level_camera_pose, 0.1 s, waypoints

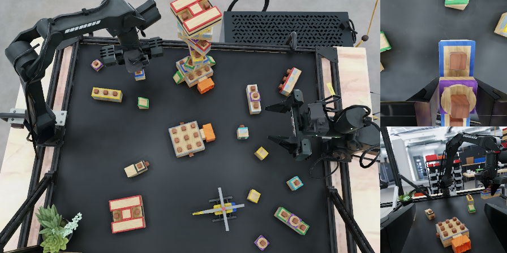R 211 750 229, -99 -10 4, 2 15 99, 80. L -176 875 471, 2 100 -9, -98 0 -21, 31. Camera 959, 0 96 28, 100 0 0
R553687307401490504502515599080 L456719368502600491402500479031

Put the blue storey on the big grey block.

L454714358502600491402500478000
